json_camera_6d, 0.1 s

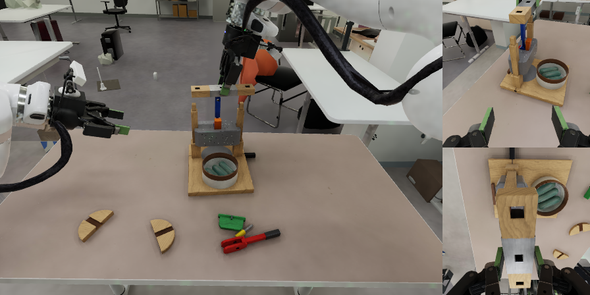R 5 -171 696, -28 79 54, 16 59 -79, 41. L -253 -65 640, 78 11 61, 47 55 -69, 81. Camera 563, 3 -79 -61
{"right": {"position": [0.005, -0.171, 0.696], "rotation": [0.947, 0.131, 0.292, 0.161, 0.594, -0.788], "gripper": 0.041}, "left": {"position": [-0.253, -0.065, 0.640], "rotation": [0.410, -0.830, -0.379, 0.470, 0.548, -0.692], "gripper": 0.081}}

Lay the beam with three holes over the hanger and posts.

{"right": {"position": [-0.002, -0.174, 0.702], "rotation": [0.951, 0.145, 0.273, 0.136, 0.594, -0.792], "gripper": 0.000}, "left": {"position": [-0.254, -0.065, 0.640], "rotation": [0.410, -0.830, -0.379, 0.470, 0.548, -0.692], "gripper": 0.082}}
